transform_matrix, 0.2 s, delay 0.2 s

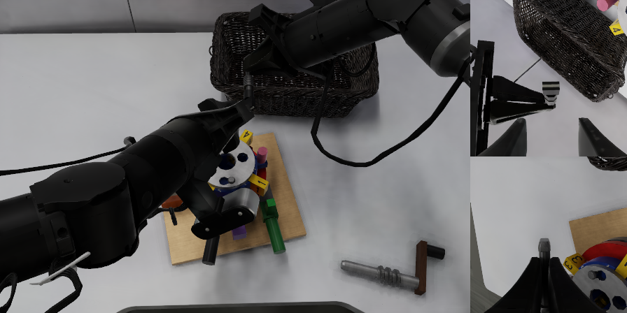R 394 -23 239, 22 68 -70, -6 -70 -71, 6. L 279 17 275, 73 -43 -53, -6 74 -67, 30. Camera -9 9 698, 50 -1 -87, -1 -100 1
right matrix: 0.974 -0.063 0.216 0.394 -0.196 -0.705 0.682 -0.023 0.109 -0.707 -0.699 0.239; gripper: 0.006
left matrix: -0.677 -0.056 0.734 0.279 -0.525 0.736 -0.428 0.017 -0.516 -0.675 -0.527 0.275; gripper: 0.030

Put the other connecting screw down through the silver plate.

right matrix: 0.974 -0.091 0.206 0.389 -0.212 -0.676 0.706 -0.012 0.075 -0.732 -0.678 0.250; gripper: 0.000
left matrix: -0.675 -0.053 0.736 0.281 -0.525 0.735 -0.429 0.016 -0.518 -0.676 -0.524 0.275; gripper: 0.031
